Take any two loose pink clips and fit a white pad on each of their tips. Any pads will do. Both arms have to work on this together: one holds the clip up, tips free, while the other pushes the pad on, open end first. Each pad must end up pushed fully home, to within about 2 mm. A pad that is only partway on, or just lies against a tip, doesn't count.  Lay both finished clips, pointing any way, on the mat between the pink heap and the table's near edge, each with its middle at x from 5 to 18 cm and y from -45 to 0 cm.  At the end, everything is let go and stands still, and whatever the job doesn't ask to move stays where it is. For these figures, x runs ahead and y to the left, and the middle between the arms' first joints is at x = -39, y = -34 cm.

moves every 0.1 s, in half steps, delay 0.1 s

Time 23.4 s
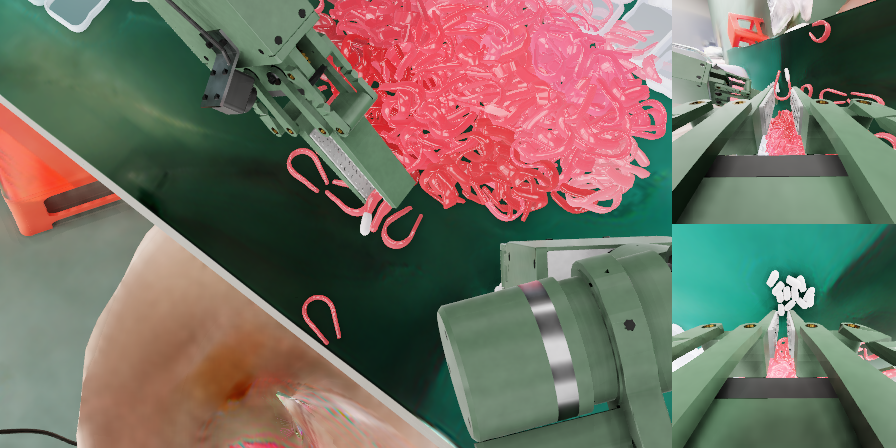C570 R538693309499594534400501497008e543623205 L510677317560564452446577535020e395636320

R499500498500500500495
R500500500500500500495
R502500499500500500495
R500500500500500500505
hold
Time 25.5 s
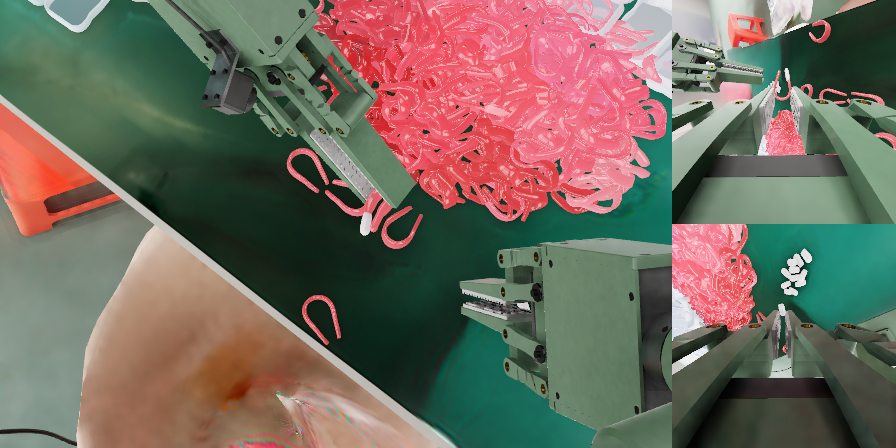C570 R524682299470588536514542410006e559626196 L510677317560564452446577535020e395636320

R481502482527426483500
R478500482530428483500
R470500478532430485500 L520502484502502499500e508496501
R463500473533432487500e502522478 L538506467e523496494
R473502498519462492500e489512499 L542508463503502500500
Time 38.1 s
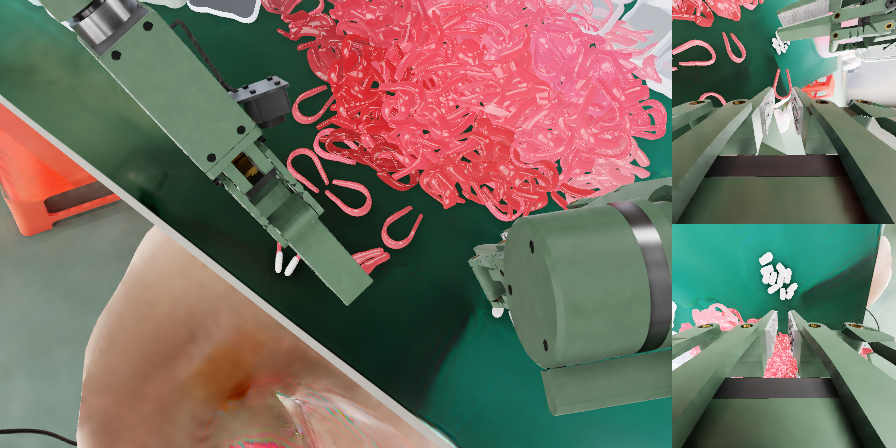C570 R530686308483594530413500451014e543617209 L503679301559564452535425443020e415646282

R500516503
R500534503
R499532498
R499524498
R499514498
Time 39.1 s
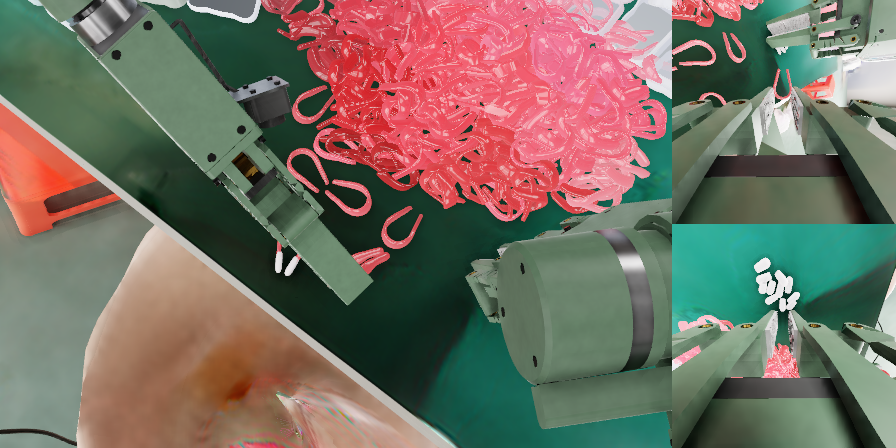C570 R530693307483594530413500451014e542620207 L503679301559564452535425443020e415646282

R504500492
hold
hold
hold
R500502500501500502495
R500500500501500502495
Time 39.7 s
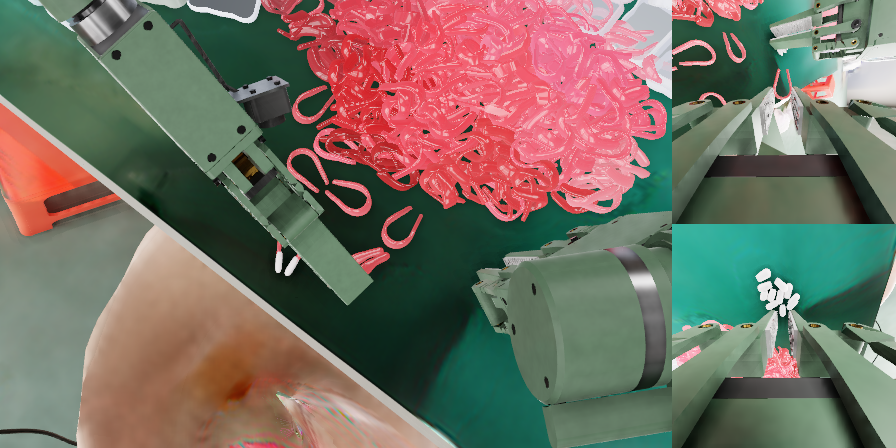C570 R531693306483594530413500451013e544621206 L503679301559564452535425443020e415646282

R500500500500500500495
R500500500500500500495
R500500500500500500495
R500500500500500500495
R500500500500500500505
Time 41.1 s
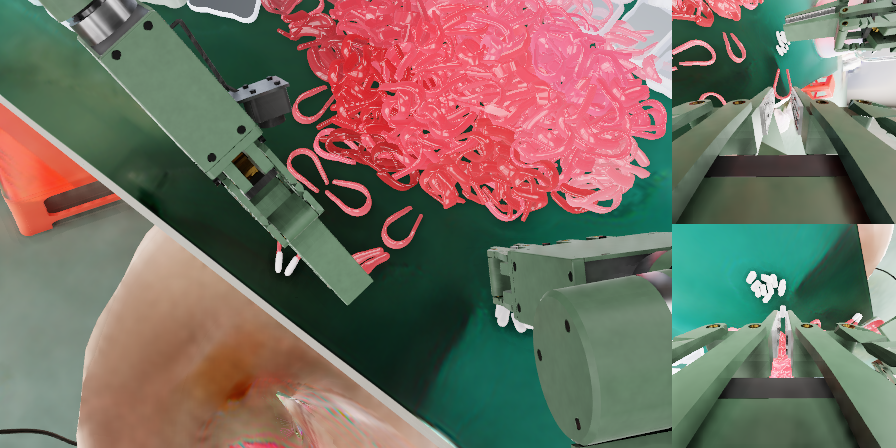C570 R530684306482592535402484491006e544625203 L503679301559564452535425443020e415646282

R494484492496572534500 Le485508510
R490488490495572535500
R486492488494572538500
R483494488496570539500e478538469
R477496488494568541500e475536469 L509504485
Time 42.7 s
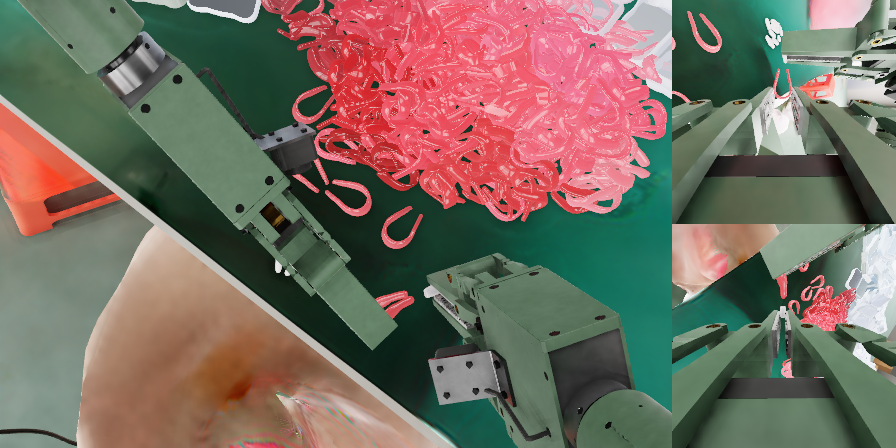C570 R519680300478583552475444579006e530643189 L507681295559565452535426443020e413648280

Re508498501
Re510498502
hold
hold
hold
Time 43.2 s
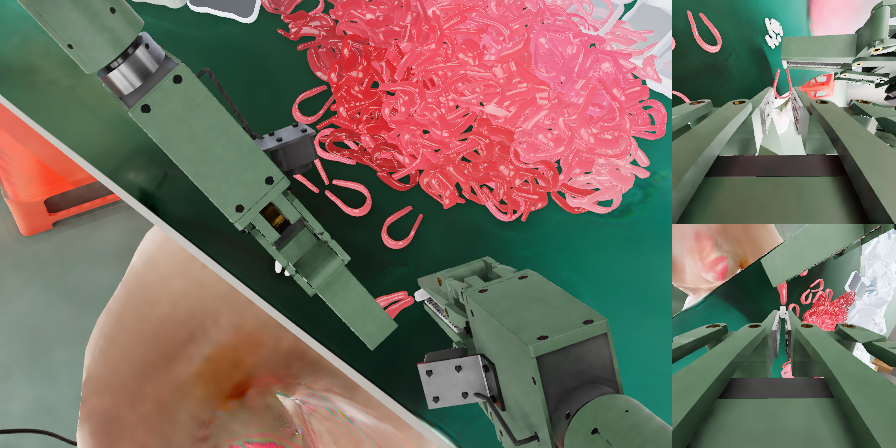C570 R518680300478583552475444579006e531643189 L507681294559565452535425443020e413648280

R497498500
R497498500
R495498497
R491496495e513500500
R491496495e517500499
R493498495
R491496495
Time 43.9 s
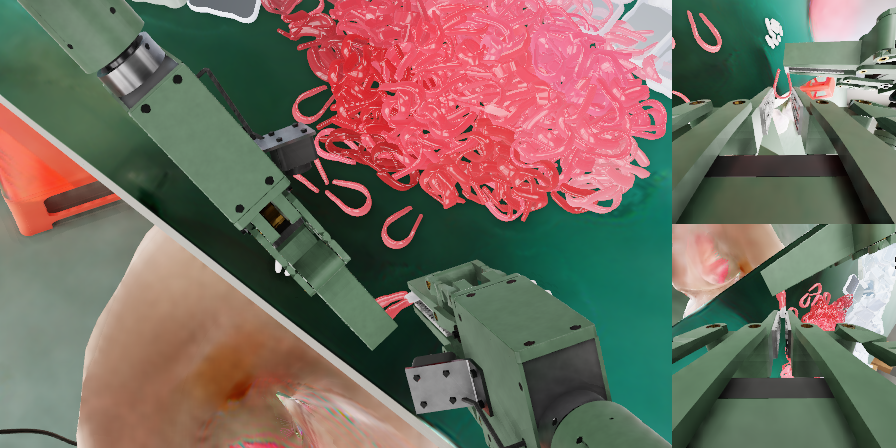C570 R516679299478583552475444579006e532643188 L507681294559565452535425443020e413648280

R491496495
R495498497
Re508498501
Re510498502
hold
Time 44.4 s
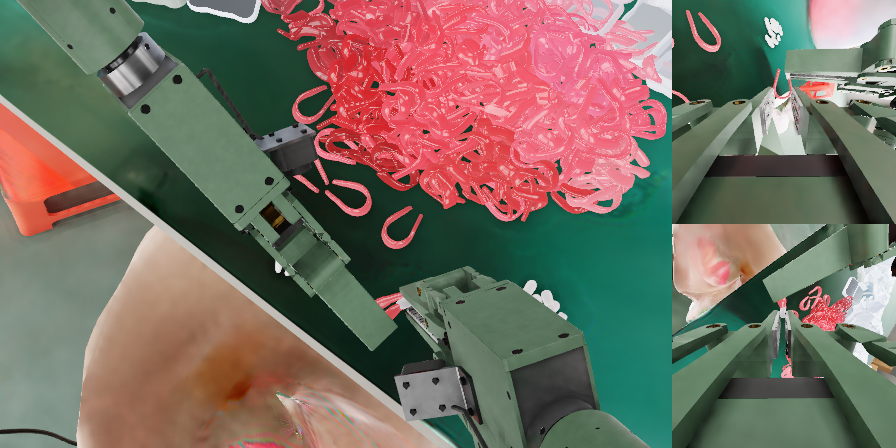C570 R515679298478583552475444579006e532644188 L507681294559564452535425443020e413648280

hold
hold
R500500500500498500514
R500500500500500500509
R500500500500500500506
hold
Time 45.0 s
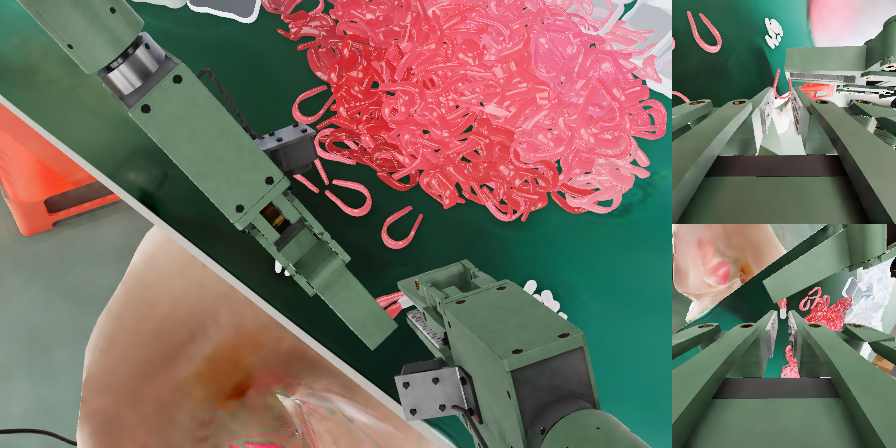C570 R515679298478583552475444579014e533644188 L507681294559564452535426443020e413648280

hold
hold
R506496498
R512490496
R523478494
R532472492
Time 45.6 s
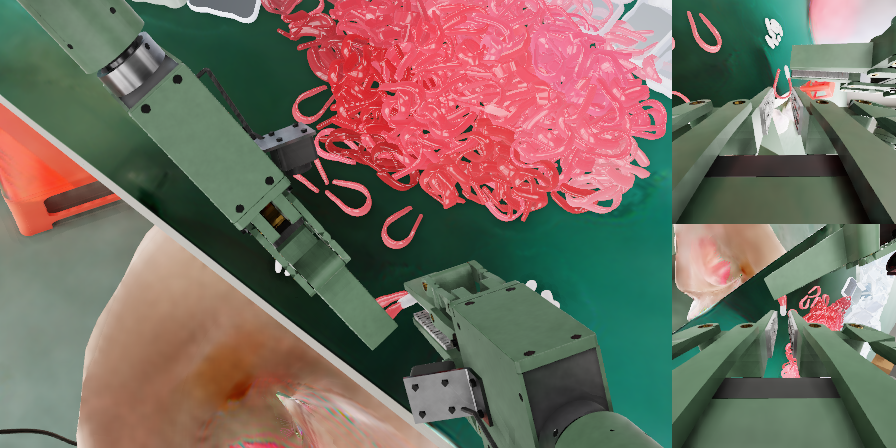C570 R516678298478583552475444579014e533644188 L507681294559564452535426443020e413648280

R531490503497492487500 L501500507511514488500e482508519
R526510513496484475500 L503498513525528477500e475508533
R531520519494476464500 L502498519537540470500
R538524526491470456500 L502498522547548463500
R540524527488468456500e522442547 L502498524548550461500
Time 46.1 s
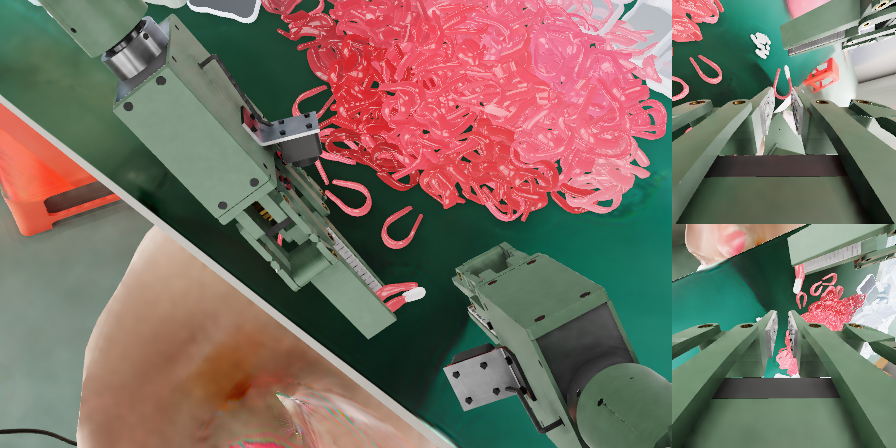C570 R525678300490589545452456576014e539636195 L508680297560563452504437422020e408649287

R538524526486468457500e512440547 L502498522548552464500
R543522525482468458500 L502496524550552463500
R538522526480468459500 L502496524548552461500
R530516522485474468500 L503498523547550463500
R521512514488482479500 L503496523547550463500
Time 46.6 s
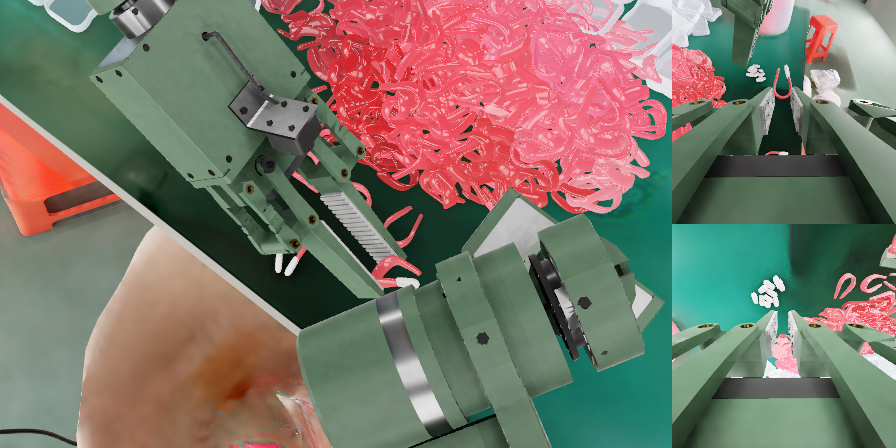C570 R536685307514594531420492559014e538620207 L508679303560564451445488417020e402647300

R511504507493492491500 L502496524548552461500
L502496524548552461500
L503496523547550463500
L504496525548550461500
L503496523548552461500
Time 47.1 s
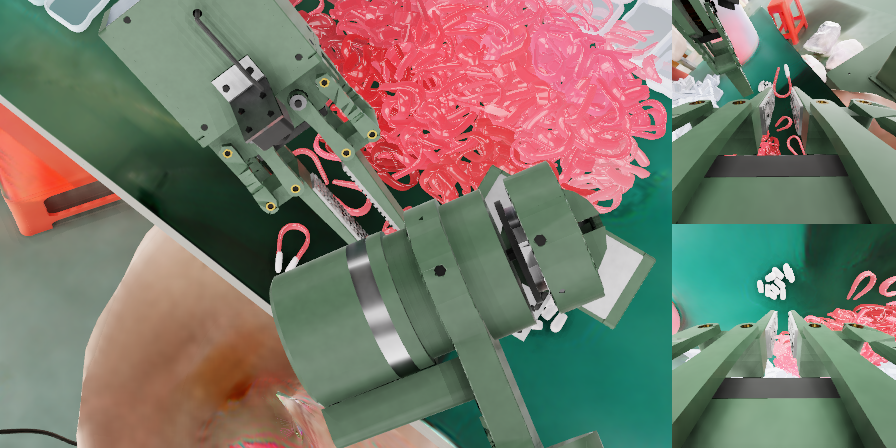C570 R538686308519594528416501555014e535615211 L509678310560564451420546462020e399642310

L503498523548552464500
L503496523548550461500
L503494523548550461500
L502498519536540471500
L503498513525528480500
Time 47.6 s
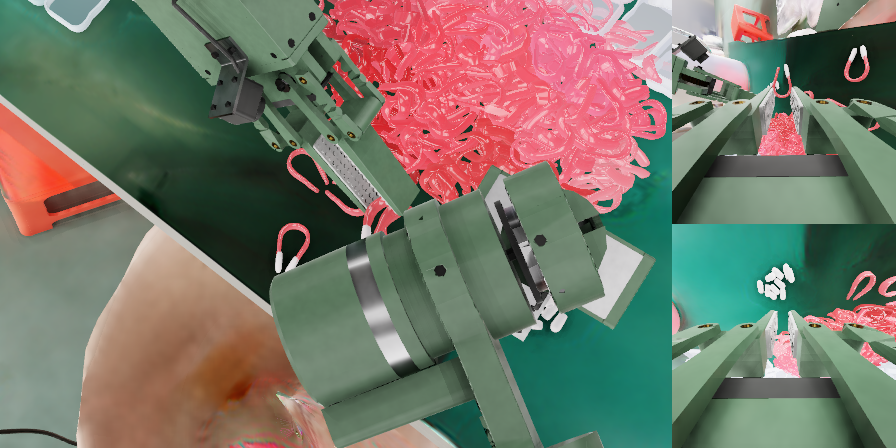C570 R538686308519594528416501555014e535615211 L510677315559564452440575527020e398638317

L501498507514514489500
hold
hold
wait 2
R501518502502498499500
R501534504
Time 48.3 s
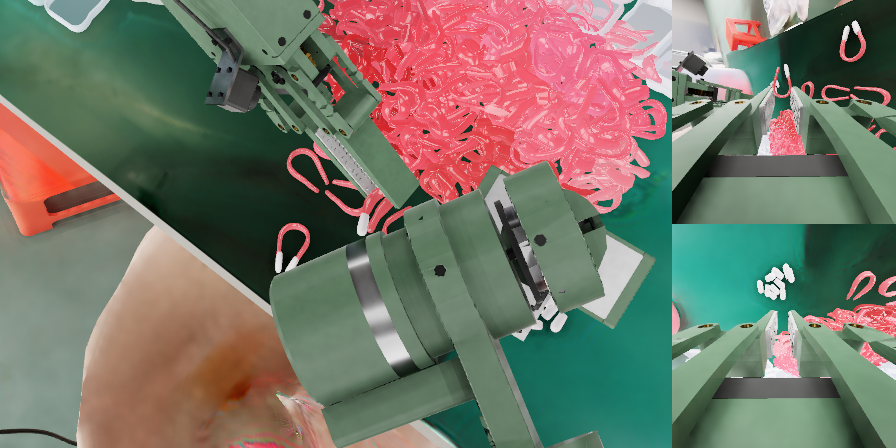C570 R538687308519594528416500554014e535615210 L510677317559564452449576539020e398636318

R501532502
R502522499
R502514499
R500510500
R498506497
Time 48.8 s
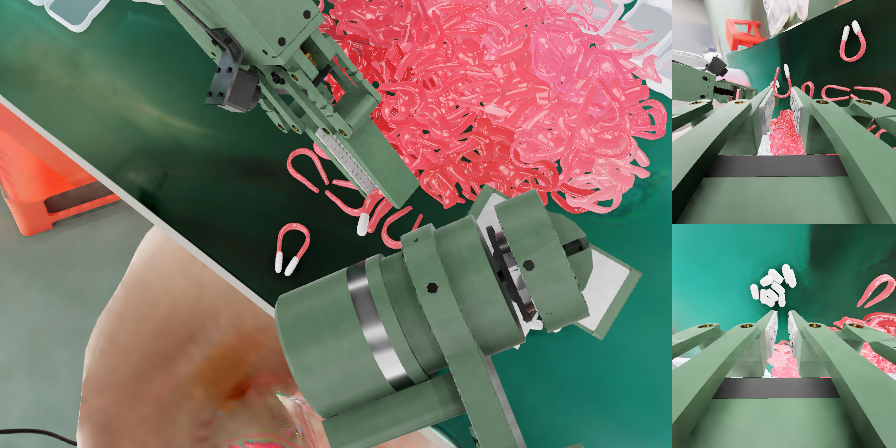C570 R538693309519594529416500554014e534617209 L510677317559564452449576539020e398636318

R495500491
R495500491e518510493
R497502493e516508495
R499500493
R495500491
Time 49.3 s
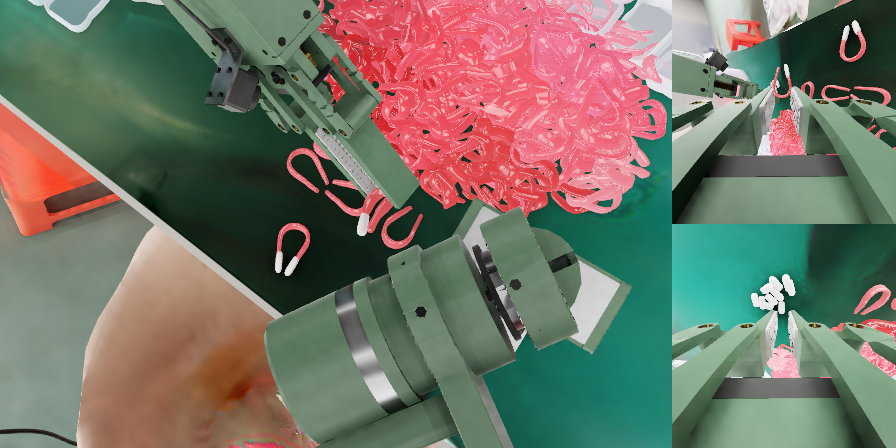C570 R537693307519594529416501554014e535619208 L510677317559564452449576539020e398636318

R496500495
hold
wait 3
R500500500501498502495
R500500500501498502495
R502502499500500500495
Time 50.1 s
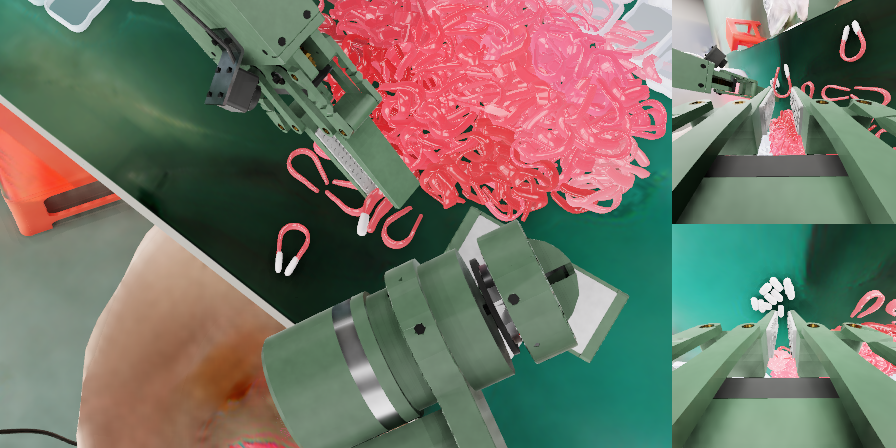C570 R536693306518594529415500553012e536620208 L510677317559564452449576539020e398636318

R500500500500500500495
R500500500500500500495
R500500500500500500495
R500500500500500500505
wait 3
R499474498500494500500
R499448498499488498500
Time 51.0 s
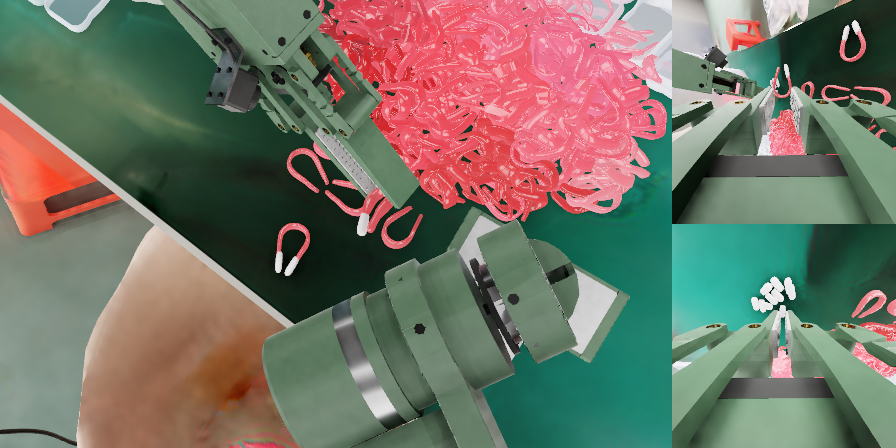C570 R536692306518594529415500553006e537620208 L510677317559564452449576539020e398636318

R492454496493458495500
R484468490490426490500
R484482487493418488500
R484490487494418489500
R486494488496418488500
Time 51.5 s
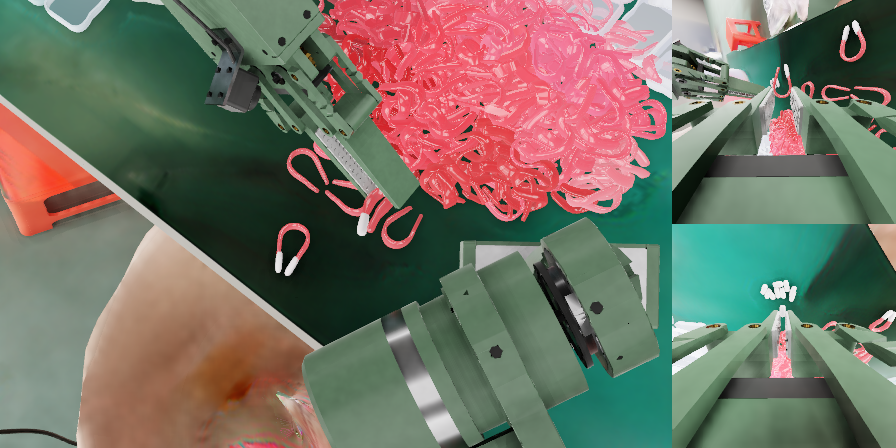C570 R532683303508595531400509497006e545619207 L510677317559564452449576539020e398636318

R487494490498418488500
R487496487501418489500e522512485 Le492494512
R488498489503416488500e516514485 Le492494512
R484500490506416488500
R487498490508418488500
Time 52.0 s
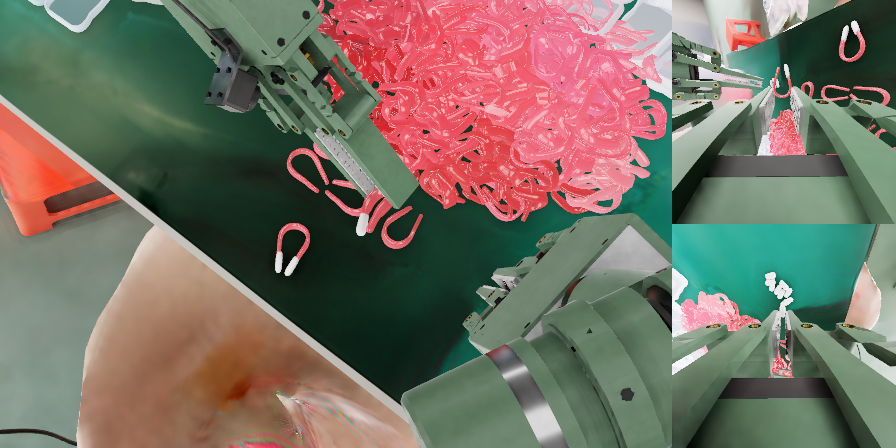C570 R528682300493595532437520425006e553620203 L510677317559564452449576540020e397636319

R488498489510418487500
R488498489514418486500
R488500489517418486500e515516483
R488502489517420486500e507514487
R484500490518420488500
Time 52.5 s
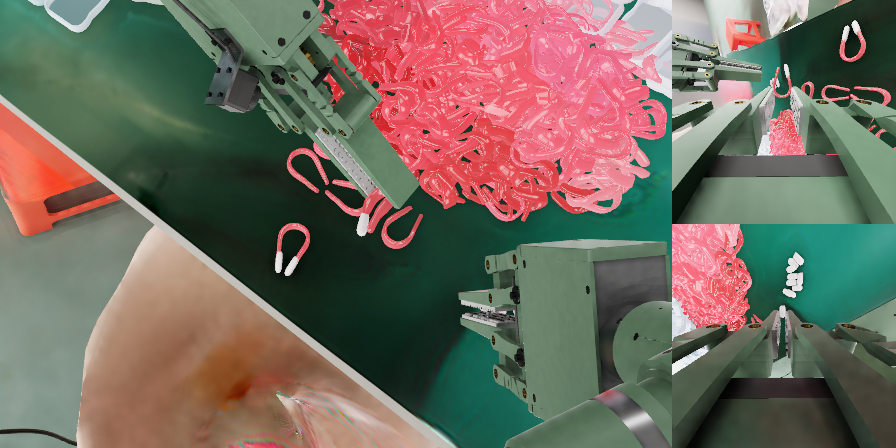C570 R525682297480592533507534406006e559622199 L510677317559564452449576539020e397636320

R486500488521420488500
R484500487526422487500 Le492494509
R482500487527422486500e507514484 Le493494511
R476500483528424488500e503520485 L520506487500498503500
R468498482530426489500 L540508470
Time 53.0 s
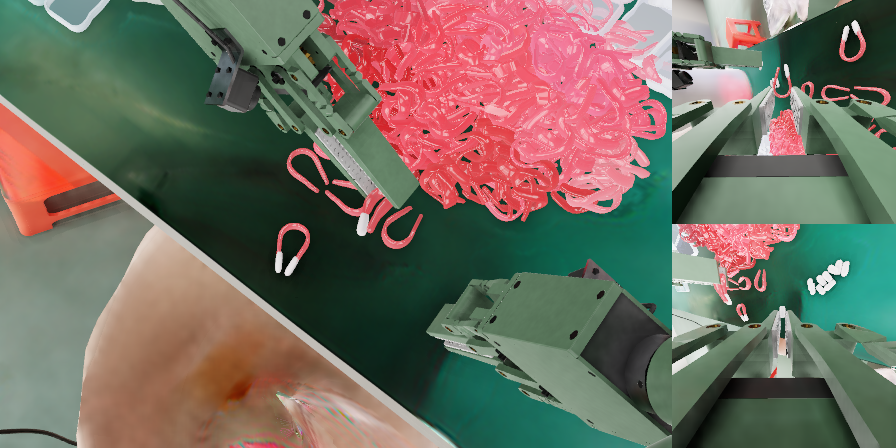C570 R519682294465588532578546457006e564623196 L511678316559565452448576539020e397635320

R478500505519458492500 L544508465
R488502530506486498500 L544510465497498500500
R492500519 L525504480
R498498504e491504502 L503500495
L500502500
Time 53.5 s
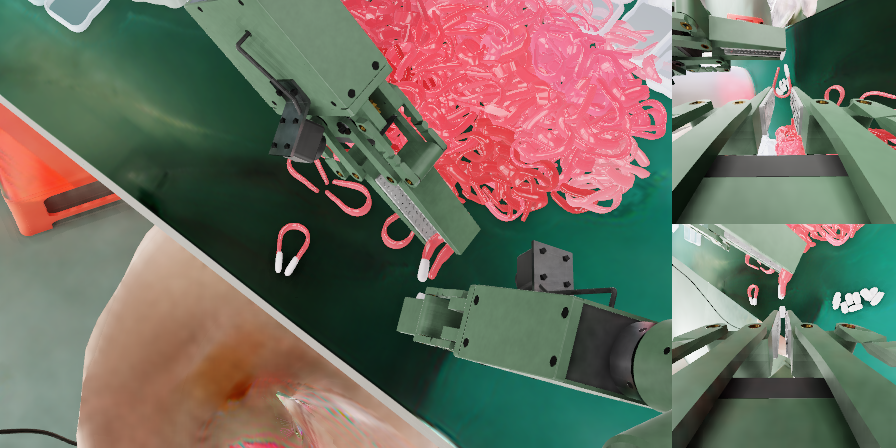C570 R514682296460586531588546486006e563623196 L520679309560564452448577537020e403635317

hold
hold
hold
hold
hold
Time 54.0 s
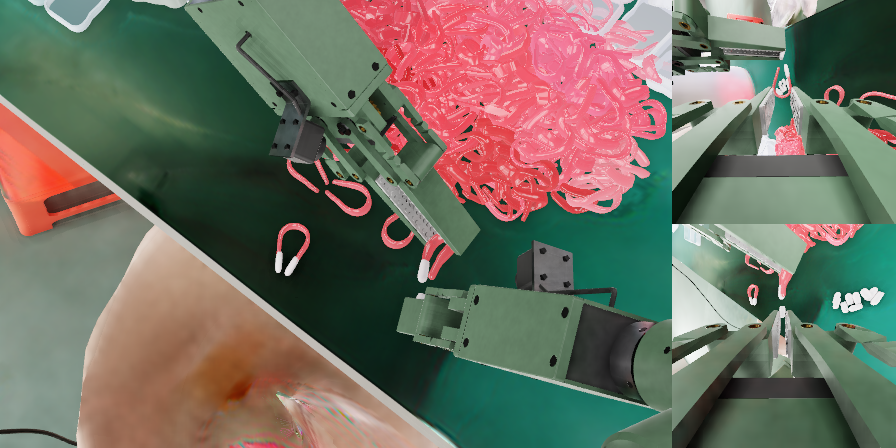C570 R514682296460586531588546486006e562624197 L520680309560564452447576537020e403635317

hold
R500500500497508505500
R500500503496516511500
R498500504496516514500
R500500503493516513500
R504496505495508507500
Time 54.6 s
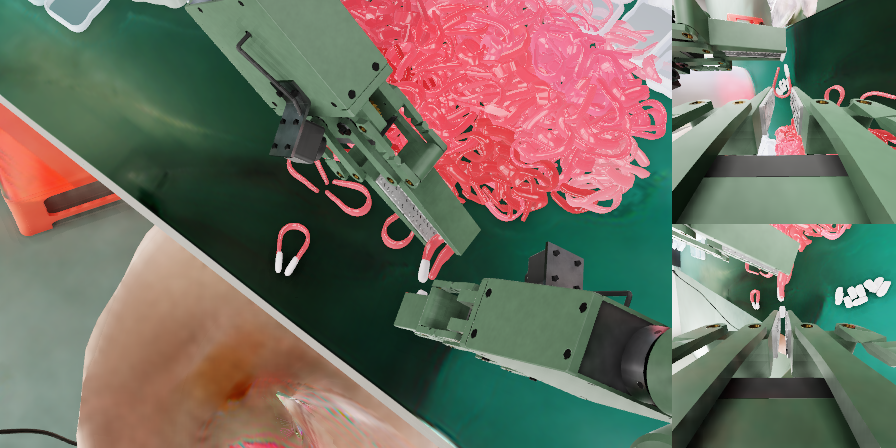C570 R514681296456584533582552476006e562625196 L520679309560564452448577537020e403635317

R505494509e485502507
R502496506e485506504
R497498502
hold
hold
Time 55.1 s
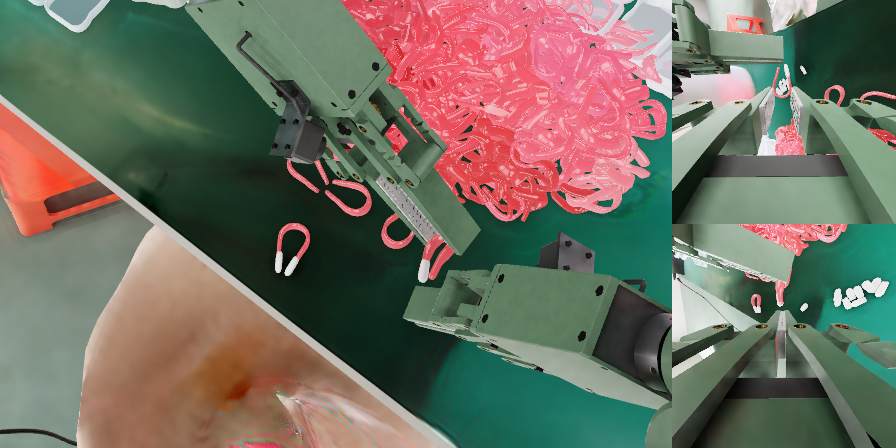C570 R515681297455583532580554473000e560625197 L520679309560564452448577537020e403635317

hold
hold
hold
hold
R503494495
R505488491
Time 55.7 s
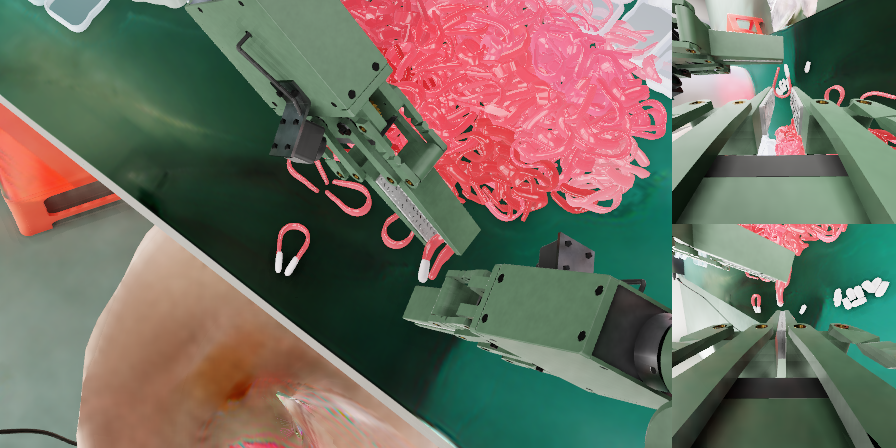C570 R515680297455583532580554473000e560625196 L520679309560564452448577537020e403635317

R511476481
R514468473
R508484488490520503513 L484496512
R501502502481538505513e476510509 L469494525
R499506506475554507512e466512512 L455494536
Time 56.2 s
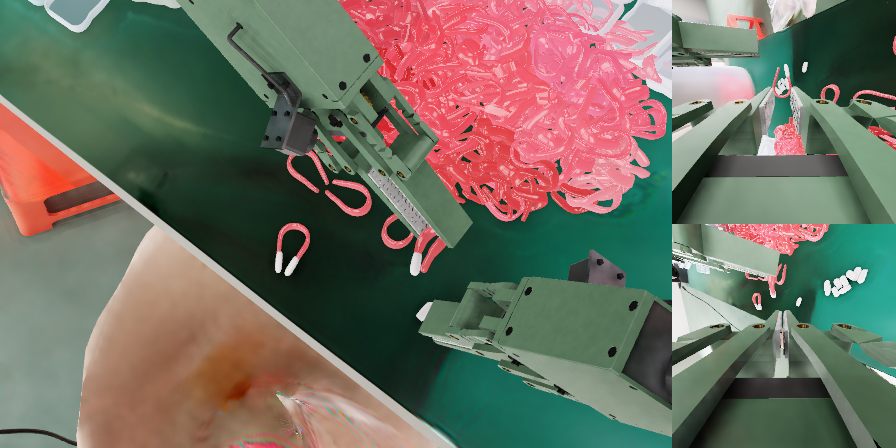C570 R518676294458585533576553462006e562626195 L518679311560564452448577537020e401635318

R498506507469570512500 L444494545502500499500
R498508507470572511500 L453496537
R498508507472572510500 L467496526
R498508507475574510500 L484498512
R498508507476574509500 L497500502
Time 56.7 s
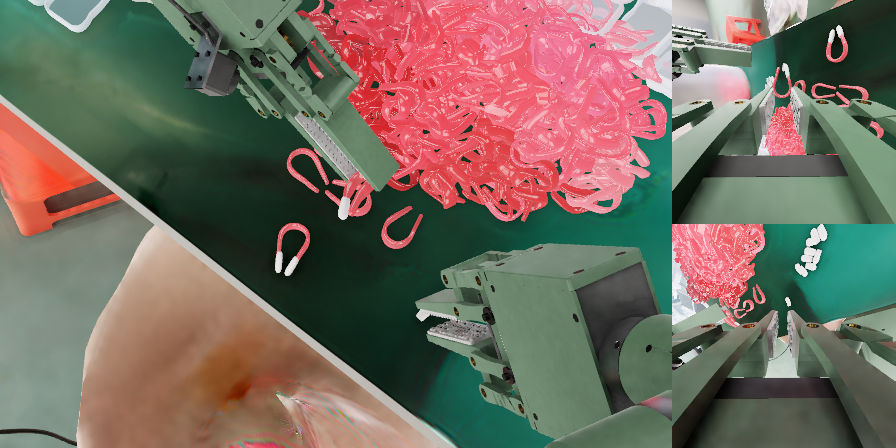C570 R518678295470590532532541415012e554627198 L507677320560564452448577538020e393635322

R499510506479574509500
R498508507482576509500
R497508505485576510500
R498508507488576510500 Le495494509
R498508507489578509500 Le493494511
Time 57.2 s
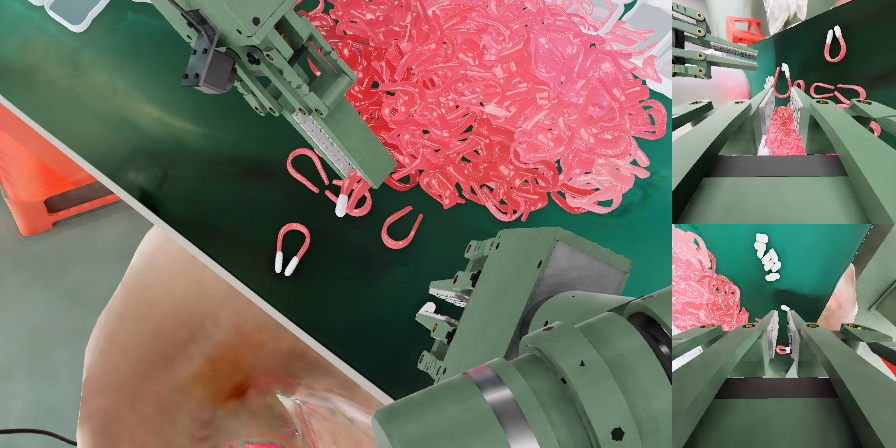C570 R518680297486594531459523412012e543627202 L507677320560564452448577538020e393635322

R498508507491578507500
R498508507495576509500
R499508506496576508500
R498510504498578507500
R497508505501578507500e476484512
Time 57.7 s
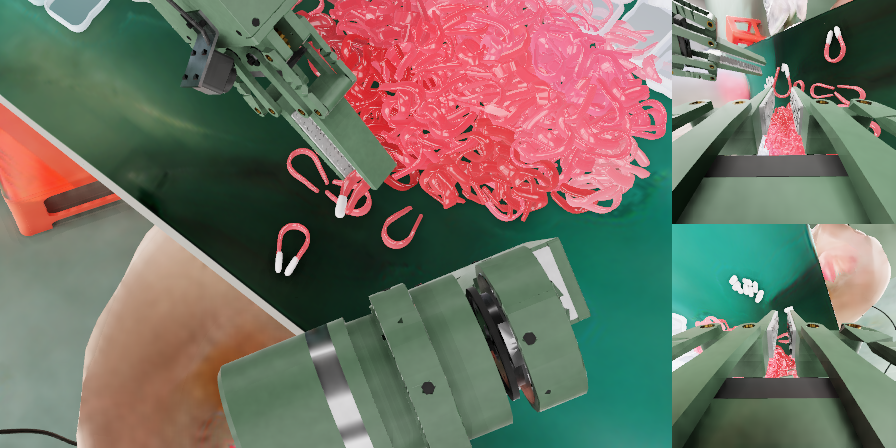C570 R519683299503596529405511472012e530625205 L507677320560564452448577538020e392635323

R498508507503578507500e482482512
R503508507507578505500
R498508507509578505500
R498508507509578505500
R498506504508560504500e482474512
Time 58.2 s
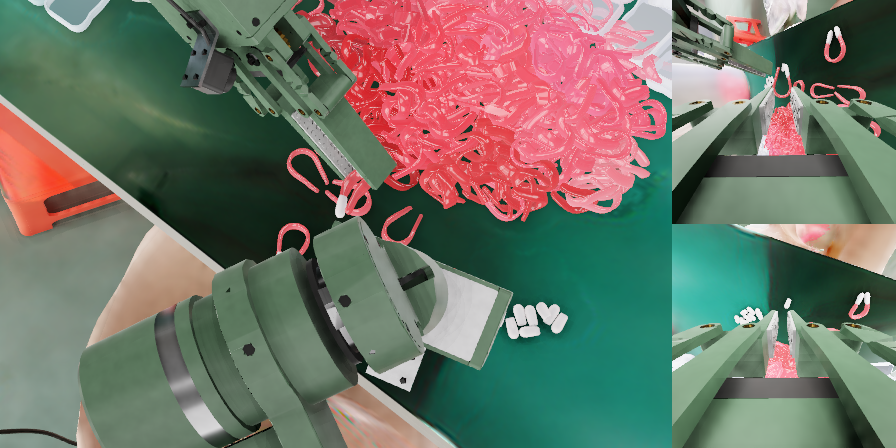C570 R519685301518595526413504549012e522621208 L507677320560564452448577538020e392634323

R498502504508542501500e495482509
R504500502504520499500
Le496494508
Le496494508
hold
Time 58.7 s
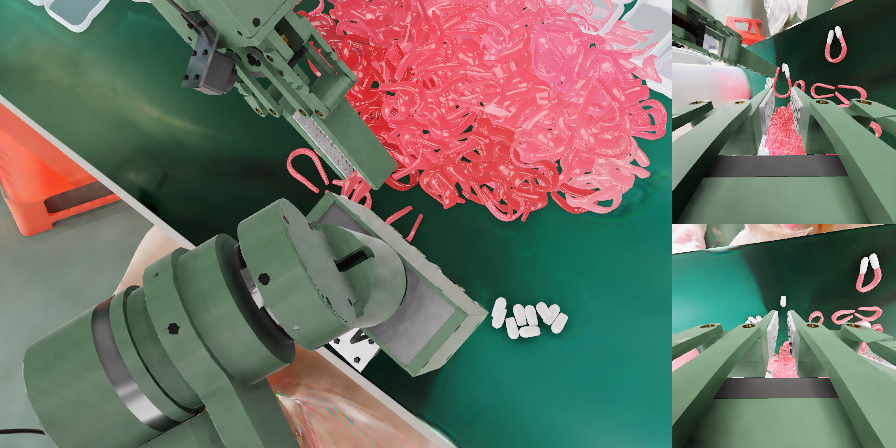C570 R519686301524594525428500569012e519617209 L507677320560564452448577538020e391634324

hold
hold
hold
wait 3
R501518502
R501536504500504500500
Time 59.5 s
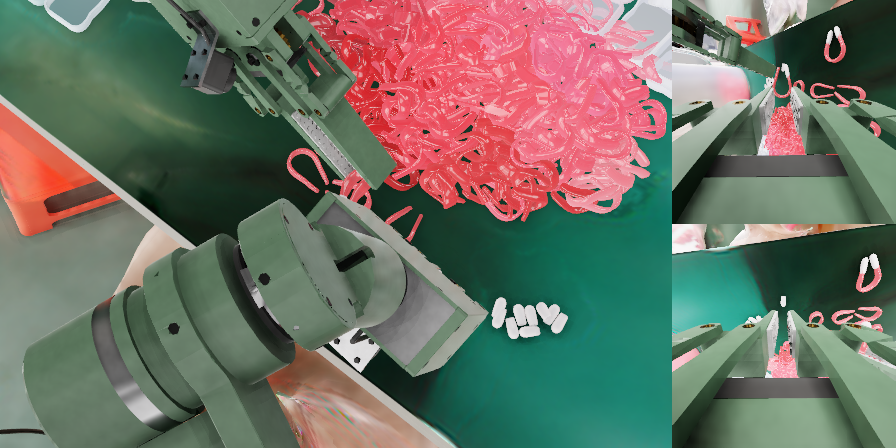C570 R519687302524594525428500569012e519617209 L507677320560564452448577538020e391634324

R501532502
R500520500
R499514498e513502500
R499510498e516502500
R506504501
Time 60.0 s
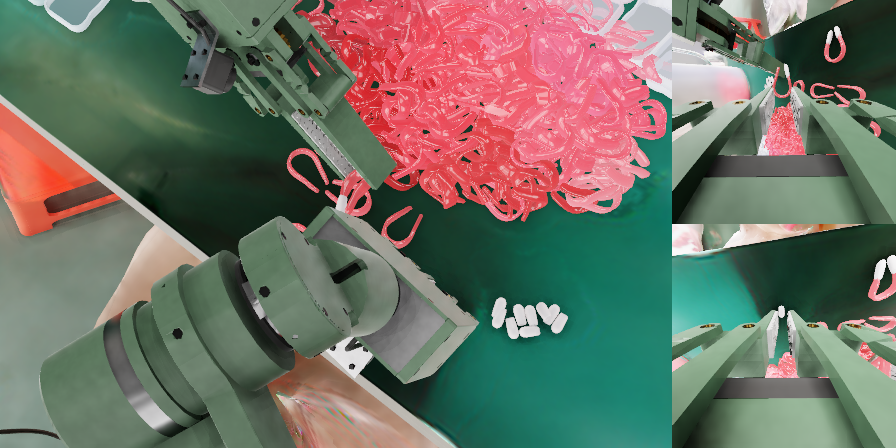C570 R518693302524594524429500571012e519617209 L507677320560564452448577538020e391634324

hold
hold
hold
R500500500500500500495
R500500500500500500495
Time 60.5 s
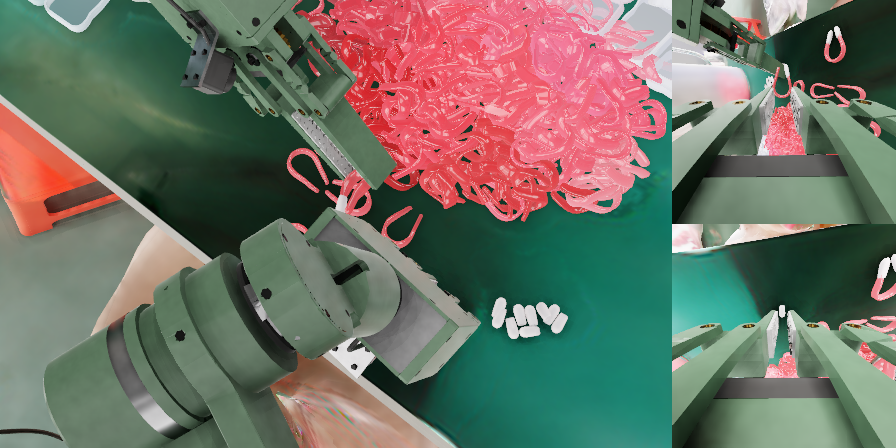C570 R518693302524594524429500570011e519617209 L507677320560564452448577538020e391634324

R500500500500500500495
R500500500500500500495
R500500500500500500495
R500500500500500500495
R500500500500500500505
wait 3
R500480500497488500500
R500460500494476499500
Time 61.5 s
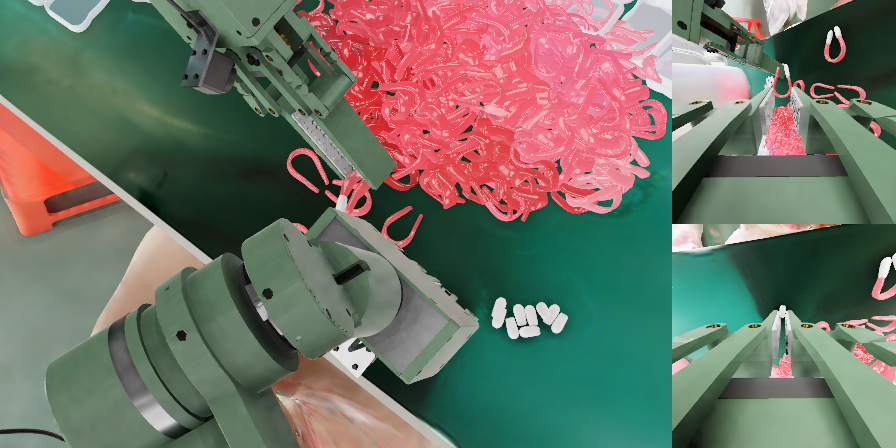C570 R519693302524594524428501569006e520617209 L507677320560564452448577538020e391634324

R498466501492446496500
R497476500488420494500
R500484497489416493500
R500486497491414492500e562500497
R501490494493414491500e560498495
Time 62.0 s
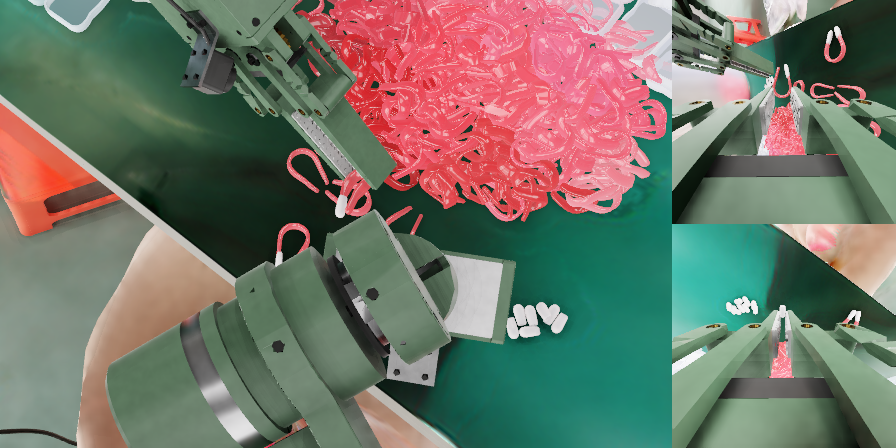C570 R518685301512596527401509511006e531618209 L507677320560564452448577538020e391634324

R503488495497414490500
R499492493500414490500
R498494491501416492500
R500496490504416492500
R500496490507414489500
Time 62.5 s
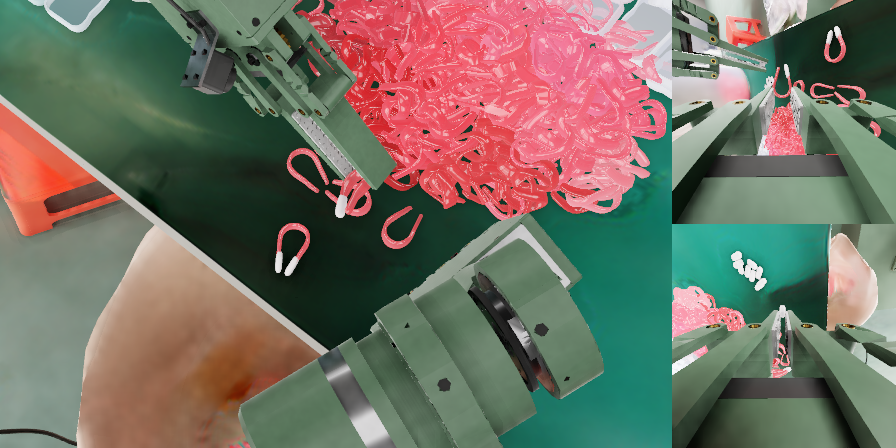C570 R517683299496596529429518432006e546619207 L507677320560564452448577538020e391634324

R500496490511416488500e526516482
R498496491512416490500e521520481 Le495492509
R496500488514416489500 L516502488e505494503
R497498490518416488500 L531506478
R498500488518418488500 L547506463
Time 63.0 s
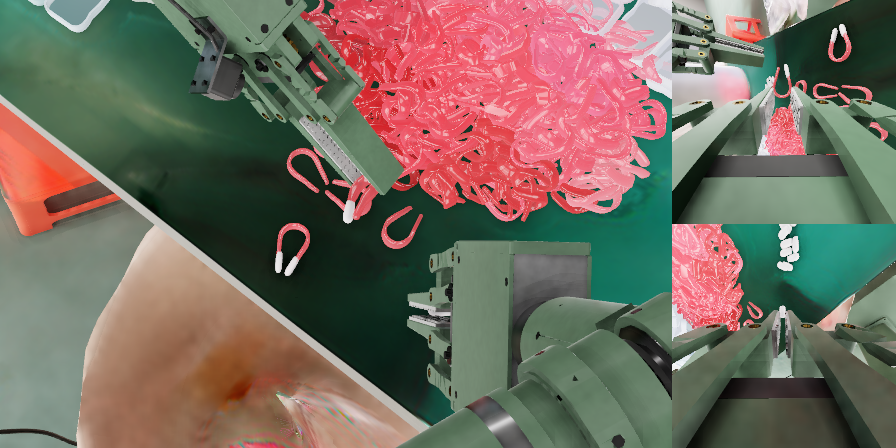C570 R516682297481593531506533406006e555622201 L509678319560564452448576538020e392633324

R498500488521418488500 L556508455
R497500487526418487500e520518477 L544506462
R497500487528420488500e514522476 L532504472
R492502483530422489500 L517502486
R493502482531422488500 L505500496
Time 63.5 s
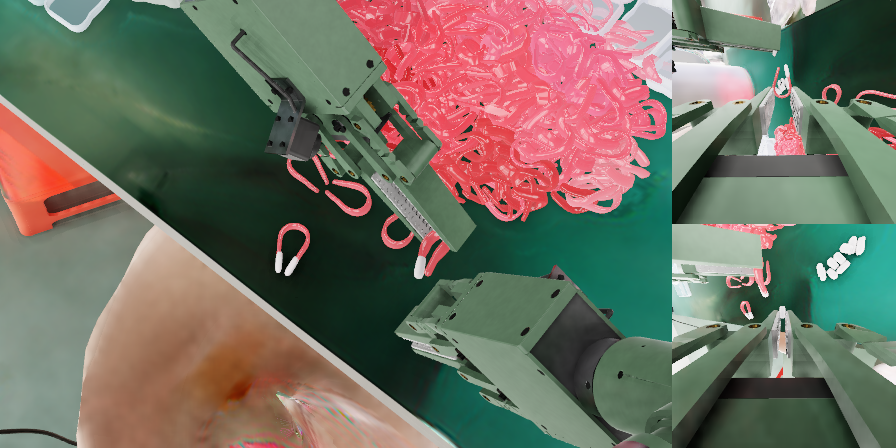C570 R514682293466588532574546451006e562624196 L520680310560564452448577538020e400633320

R501502507521448491500
R507500531510476497500
R502498522504490499500e483498514
R499498506e487506503
hold
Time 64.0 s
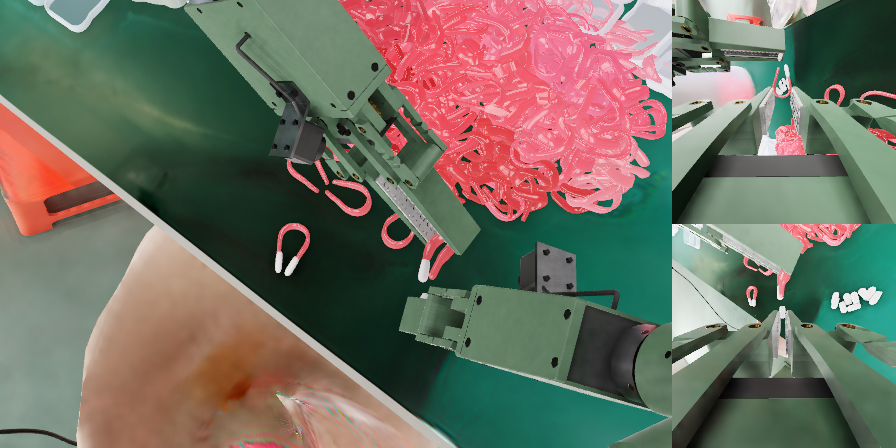C570 R515682296460586532587546485006e563623196 L520680309560564452448577538020e401633320

hold
hold
R502498506
R506498513
R503498510
hold
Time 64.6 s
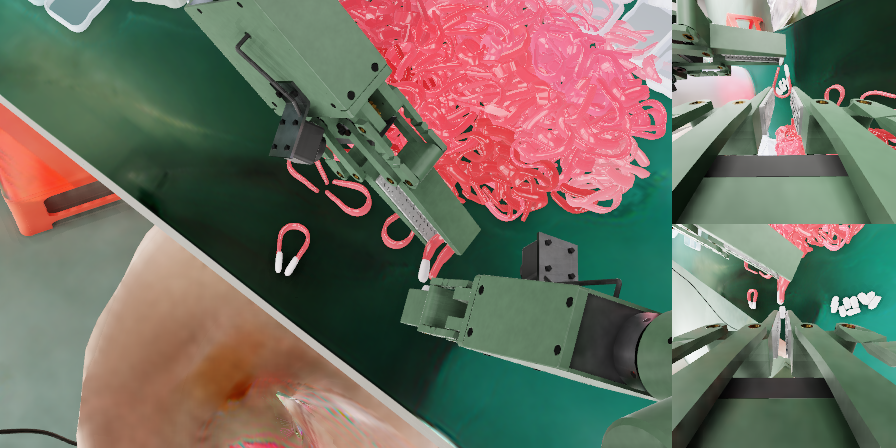C570 R515682297460586532587546485006e562622197 L520680309560564452448577538020e400633320

hold
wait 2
R500498503
R502496506
R505494509
R505492509
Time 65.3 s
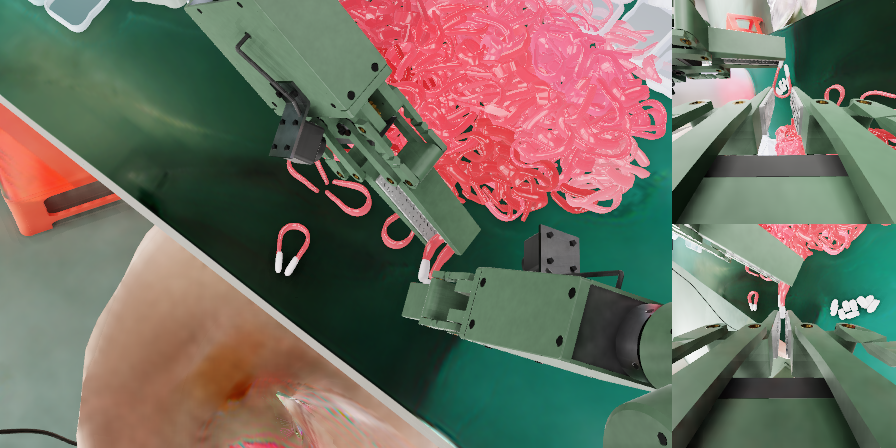C570 R515681298460586532587546485006e562622198 L520680309560564452448577538020e400633320

R505494509e485502507
R505494509e483502508
R502494509
R502496506
hold
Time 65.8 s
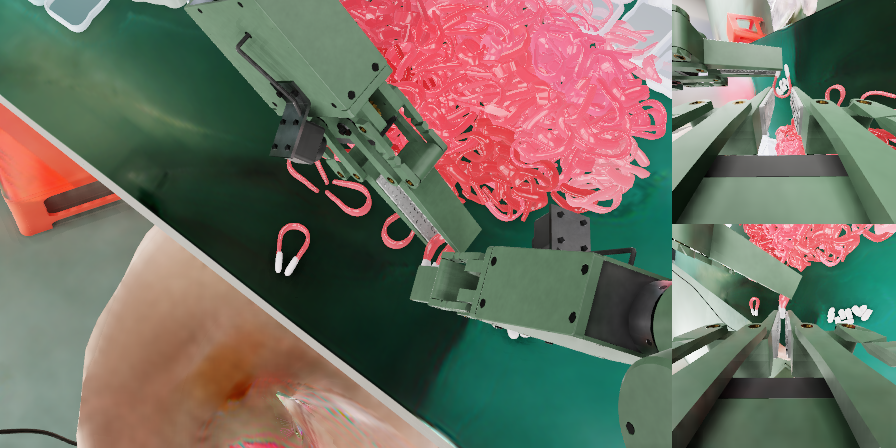C570 R517680301460586532587546485006e560621200 L521679309560564452448577538020e400633320

hold
hold
R501498502
R502498503
hold
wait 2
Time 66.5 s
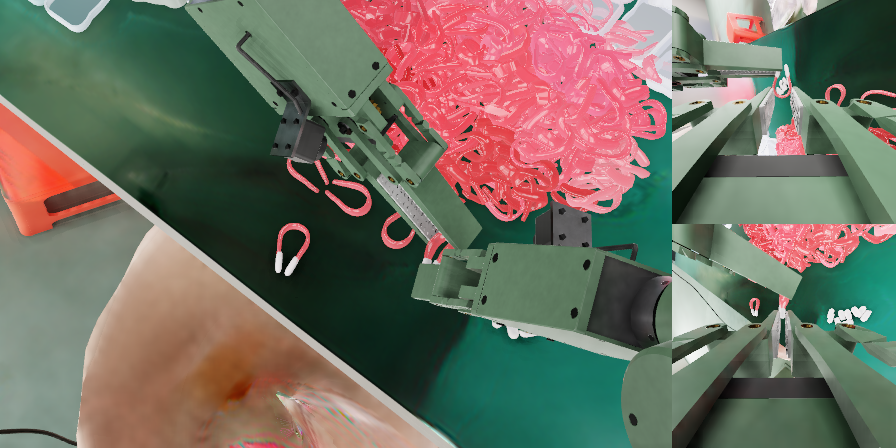C570 R517679301460586532587546485006e560620200 L521679310560564452448577538020e400633320

hold
R500500500502500499514
R500500500502500499509
R500500500500500500506
hold
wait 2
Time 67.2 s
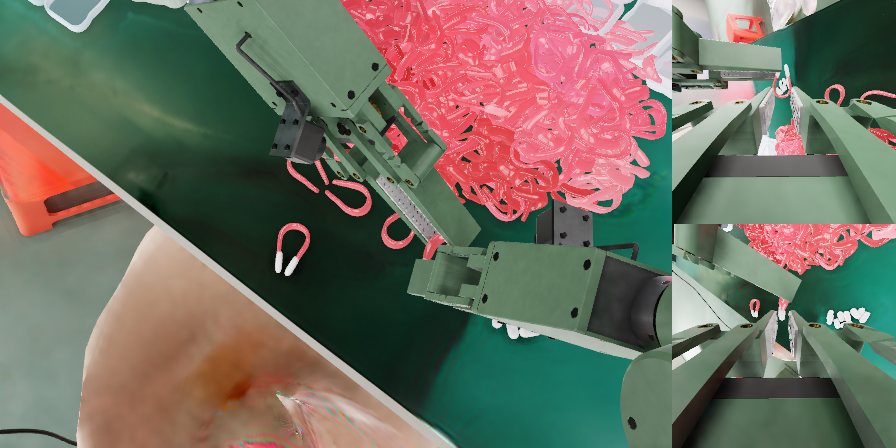C570 R517679301460586532587546485014e560620200 L521679310560564452448577538020e400633320

R502496493
R503490488
R506482475
R507476464
R503484462 L488498494506502508500
R497492461e501530476 L476498489514506514500
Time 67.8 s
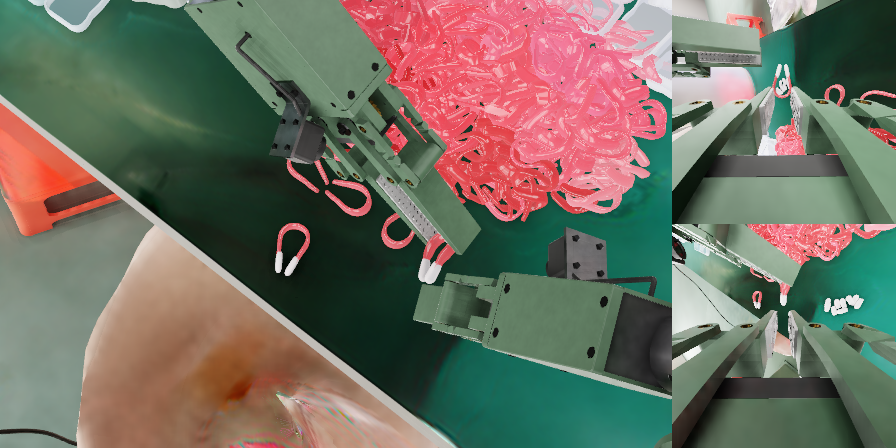C570 R518675295460586532588546486014e564623196 L520680309559566453447575539020e401632321

R494490448e501538469 L477498490521512519500
R490486436 L478498492528514526500
R492490448 L481496492530516527500
R494492464 L483498491528518529500
R498496481 L487498493528516529500
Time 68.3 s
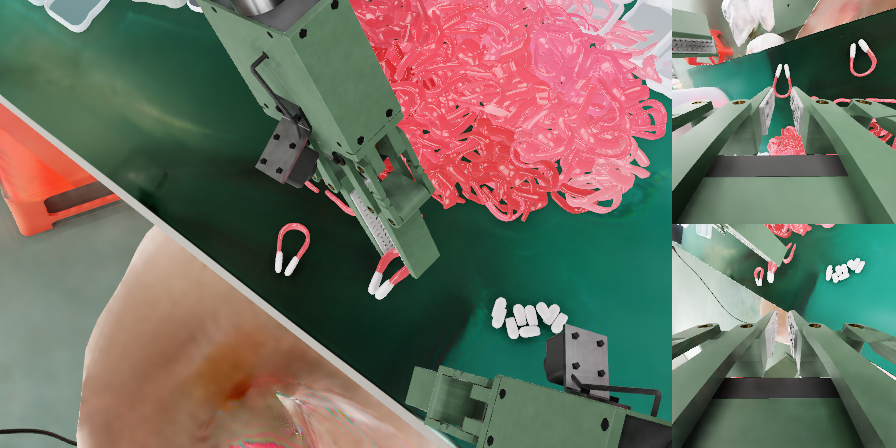C570 R516672281460586532588546486014e566631188 L513680306535587464439550561020e411622323

L488498492527518527500
L489504496525518528500
L489510496525518531500
Re487508503 L495516494522520531500e591448415
Re487508503 L498522497521520529500e595436388
